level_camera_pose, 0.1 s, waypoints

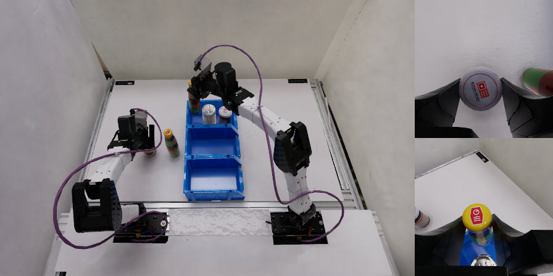R -80 691 656, -80 21 56, 58 0 82, 39. L -291 861 499, 5 71 70, 100 0 -7, 62. Camera 950, -2 86 51, 100 3 0
R480673414420521556558500582039 L427715375505571570600500493062

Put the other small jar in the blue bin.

R481670413420514559559500581000 L427709375505571570600500493022
